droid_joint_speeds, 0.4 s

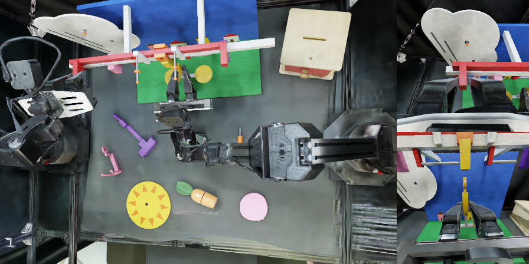R joints 2 38 2 -97 96 129, 194 3 181, 99 5 16, 4 -100 2, 13. L joints -2 -16 13 50 94 -92, 154 201 321, 77 4 -63, 5 -100 0, 12. Camera 1 -209 875, 5 23 -97, 1 -97 -23

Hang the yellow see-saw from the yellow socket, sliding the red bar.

[0.00, 0.01, 0.00, 0.00, 0.00, 0.01, 1.00, 0.00, 0.00, 0.00, 0.00, 0.00, 0.00, 1.00]
